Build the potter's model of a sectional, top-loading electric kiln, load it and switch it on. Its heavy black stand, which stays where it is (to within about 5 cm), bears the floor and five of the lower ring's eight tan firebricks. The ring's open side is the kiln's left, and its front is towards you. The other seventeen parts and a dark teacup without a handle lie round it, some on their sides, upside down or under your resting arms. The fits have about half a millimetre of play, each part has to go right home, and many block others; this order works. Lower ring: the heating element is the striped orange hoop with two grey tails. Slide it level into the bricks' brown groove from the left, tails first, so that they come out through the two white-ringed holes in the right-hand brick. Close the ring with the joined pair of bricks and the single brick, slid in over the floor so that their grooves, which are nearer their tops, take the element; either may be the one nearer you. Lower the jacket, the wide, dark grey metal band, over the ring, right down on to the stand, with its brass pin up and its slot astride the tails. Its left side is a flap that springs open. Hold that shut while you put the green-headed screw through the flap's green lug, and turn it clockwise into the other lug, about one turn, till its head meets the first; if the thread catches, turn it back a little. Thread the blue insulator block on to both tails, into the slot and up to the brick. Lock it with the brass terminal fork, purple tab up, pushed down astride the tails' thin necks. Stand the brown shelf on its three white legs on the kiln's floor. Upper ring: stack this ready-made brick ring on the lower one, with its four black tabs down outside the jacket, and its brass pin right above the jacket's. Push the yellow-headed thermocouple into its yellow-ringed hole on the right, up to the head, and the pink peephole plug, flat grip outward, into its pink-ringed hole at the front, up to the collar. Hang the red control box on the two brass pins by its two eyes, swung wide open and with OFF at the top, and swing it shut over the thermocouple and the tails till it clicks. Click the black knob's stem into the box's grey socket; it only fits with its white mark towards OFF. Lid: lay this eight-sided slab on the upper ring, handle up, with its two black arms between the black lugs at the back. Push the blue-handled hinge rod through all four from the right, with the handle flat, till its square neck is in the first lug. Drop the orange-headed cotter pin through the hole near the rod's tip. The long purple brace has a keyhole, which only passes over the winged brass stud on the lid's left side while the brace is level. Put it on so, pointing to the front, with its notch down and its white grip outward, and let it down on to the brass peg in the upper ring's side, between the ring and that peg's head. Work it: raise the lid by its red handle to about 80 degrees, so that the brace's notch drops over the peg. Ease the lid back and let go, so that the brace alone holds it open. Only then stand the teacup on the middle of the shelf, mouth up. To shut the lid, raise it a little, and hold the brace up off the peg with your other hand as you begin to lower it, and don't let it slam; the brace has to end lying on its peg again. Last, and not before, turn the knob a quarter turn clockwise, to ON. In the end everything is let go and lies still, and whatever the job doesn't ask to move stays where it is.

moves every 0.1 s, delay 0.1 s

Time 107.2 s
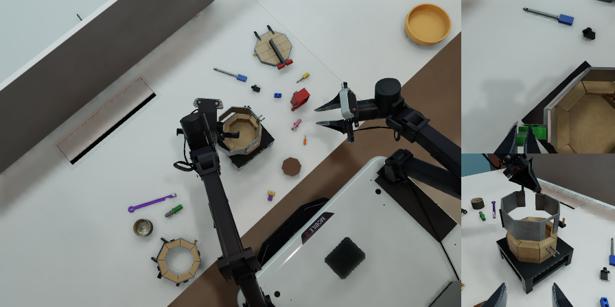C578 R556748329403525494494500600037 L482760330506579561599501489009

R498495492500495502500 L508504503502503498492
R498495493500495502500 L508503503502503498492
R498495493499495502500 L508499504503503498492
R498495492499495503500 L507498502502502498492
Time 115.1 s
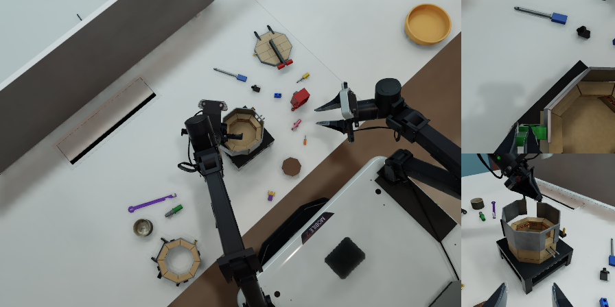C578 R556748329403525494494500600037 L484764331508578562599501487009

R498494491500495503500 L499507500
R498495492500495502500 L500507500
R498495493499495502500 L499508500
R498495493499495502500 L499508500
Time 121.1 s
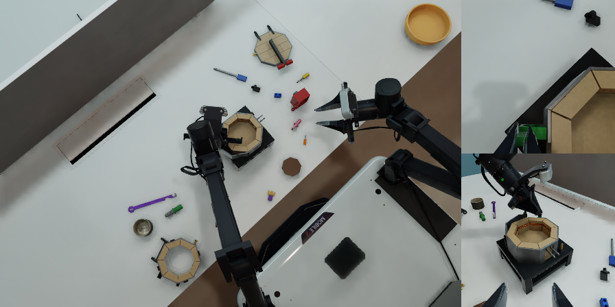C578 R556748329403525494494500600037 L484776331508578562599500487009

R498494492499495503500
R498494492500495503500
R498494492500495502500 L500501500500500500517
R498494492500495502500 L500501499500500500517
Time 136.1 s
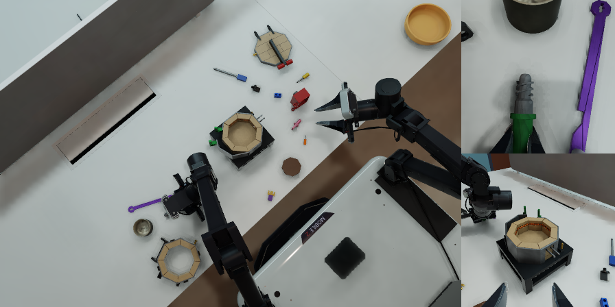C578 R556748329403525494494500600037 L452803269441573465448499586014

R498494492500495503500
R498494492500495503500
R498494492500495503500
R498494492500495503500
R498494493500495502500
R484498491499497500505 L500490500
R469502489498499498505 L500480500
R463502492498501497500 L499473500
R462500494498503498506 L494469503502506503490
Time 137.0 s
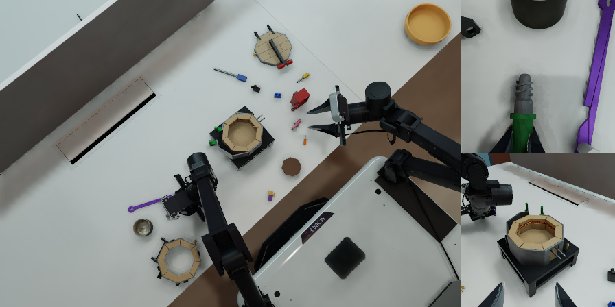C578 R549751327405529495495501600042 L453801269445575464448502585014

R461499493498503498506 L492471504504510502490
R461499492498503498500 L491474505505512501490
R461499492498503498506 L490477506506513501490
R460500492499503499506 L491479507506514501490
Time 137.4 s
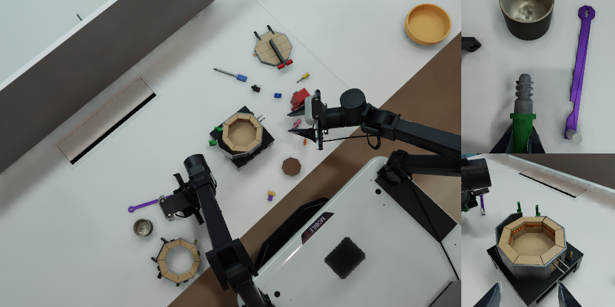C578 R535754327407537501502503600049 L453793269445580474457499590014

R461500491499503499500 L491479508506513501490
R460499491499503500506 L491480508507513501490
R459499491499503500505 L492481507507513501490
R460500491499503501500 L492481507506513501490
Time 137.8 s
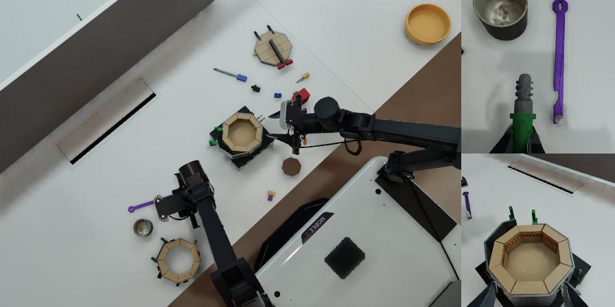C578 R520758326410543509511502599058 L453788271448585493474492596014

R460500491499502501505 L492482508506513501490
R459501491499502502505 L493482507507513501490
R460500491499502502500 L493483507507512501490
R460501490499501502500 L494484508507512501490
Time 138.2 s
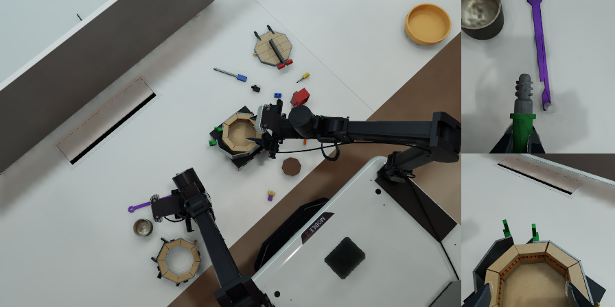C578 R508761325412546514516501599062 L453785273452588506487486598014

R459501491499501502500 L494485508507513501490
R462502490499501502500 L494485508507512501490
R462502491499501503506 L495485509508514501490
R461503491499501503506 L496485510509516500490
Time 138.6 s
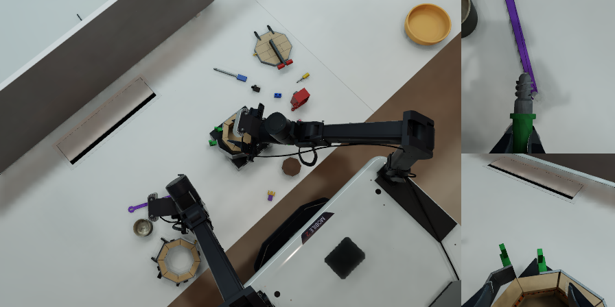C578 R494764324414547519521499598063 L454783275461589522502477597014

R473501491 L495487508507511501490
R479502491499498503500 L496488509507511501490
R477504492499498503500 L498489509508514500490
R477510492498498503500 L499488510510517499490
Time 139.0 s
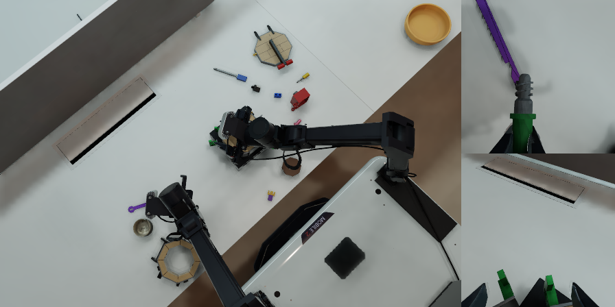C578 R485768325415547523525498597068 L456781277472589536516468593014

R480513491498497503500 L500488512511518499490
R486504492498497504500 L501490513511518499490
R491496492498496504500 L502491513511518499490
R493490491498496505500 L503493512511518499490
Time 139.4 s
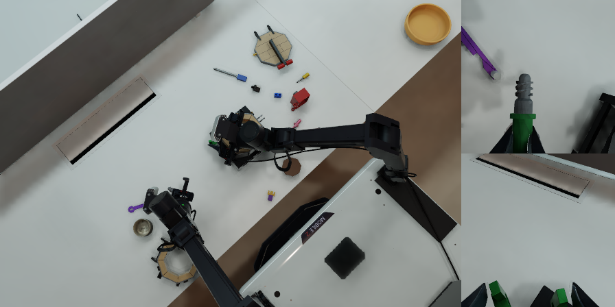C578 R481774325415548523525497597068 L459779280490585552532454583014

R494491491498496504500 L504496512511519499490
R494492491498496504500 L506497513511519499490
R494493491498496503500 L507497513511519499490
R494493491498496503500 L507496514511518499490
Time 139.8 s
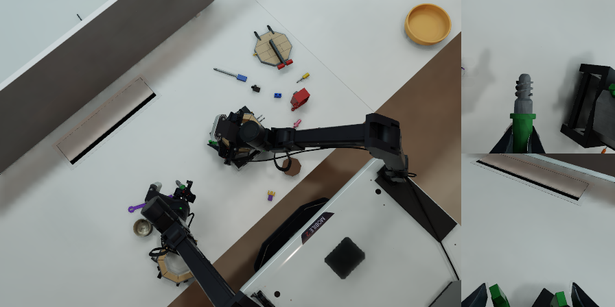C578 R480774325415547524525497597068 L464780283511577563545440566014

R494493491498496503500 L508496514511518499490
R495494490498496503500 L510497514511519498490
R495494491498496503500 L511498513511519498490
R495494491498496503500 L512498512511519498490
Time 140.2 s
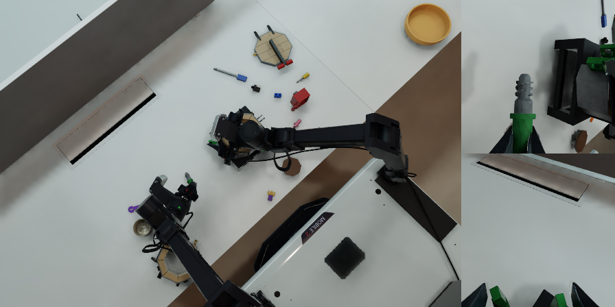C578 R480773325415547524525498597068 L469780287532567567552428546014

R495494490498496503500 L513498512511519497490
R495494490498496503500 L515498513511519497490
R495494490498496503500 L517499513511519497490
R495494491498496503500 L517498512511518498490
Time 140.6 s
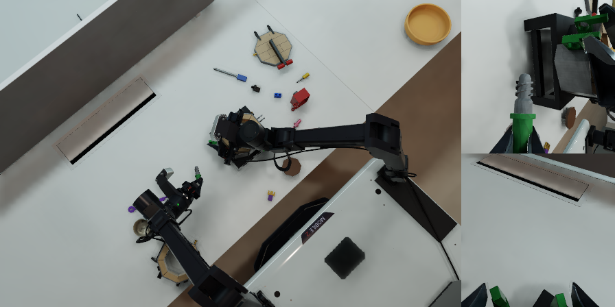C578 R480773325415547524525498597068 L475781291553554565554419524014

R495494491498496503500 L516498510510516498490
R496495492498497503500 L513498509508513499490
R496495493498497503500 L510498507507510500490
R496495493498497502500 L508498506506508500490
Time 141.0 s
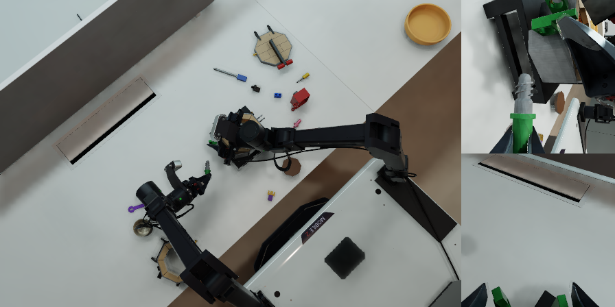C578 R480773325414546523525498597068 L481781294567544559551414506014

R496496493499497502500 L507498505505507500490
R497496493499498502500 L506498505504507500490
R497496493499498502500 L506498506505507501490
R496496493498497502500 L507498505505507501490
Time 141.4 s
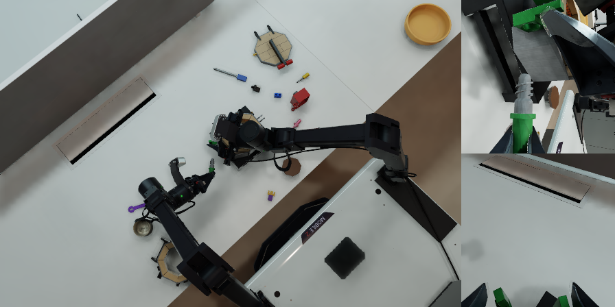C578 R480773324414546523525498597068 L484780296574539555548412497014

R497496494498497502500 L504499504504504501490
R497496494499498502500 L501499502502502501490
R497496495499498502500 L499499502
R497496494499497502500 L499499502
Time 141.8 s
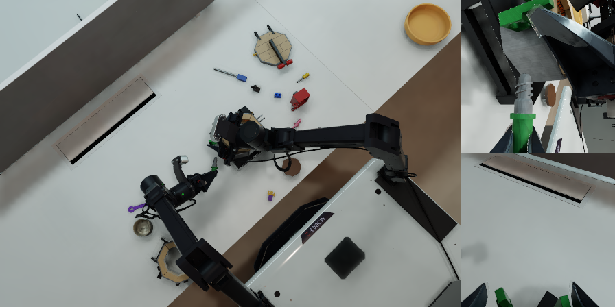C578 R480773324414546523525498597068 L486780296576537554547412494014

R497496494498497502500 L499499502501501503490
R497496494498497502500 L499499502501501503490
R497496494499498502500 L499499502501501503490
R497496494499498502500 L498499502501501503490
R497496494499498502500 L498499502501501503490
R497496494499497502500
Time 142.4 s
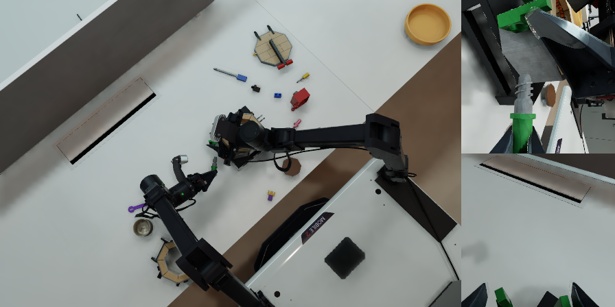C578 R480773324414546523525498597068 L485780296576537554547412493014

R497496494498497502500
R497496493498497502500
R497496494499498502500
R497496494499498502500
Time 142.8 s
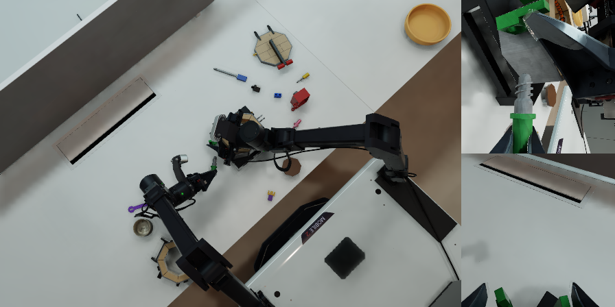C578 R480773324414546523525498597068 L485780297576537554548413493014

R497496494499498502500
R497496494499497502500
R497496494498497502500
R497496494498497502500
R497496494499498502500
R497496494499498502500
R497496494499498502500
R497496494499497502500
R497496494499497502500
R497496494498497502500
R497496494498498502500
R497496494499498502500
R498496497499496502489
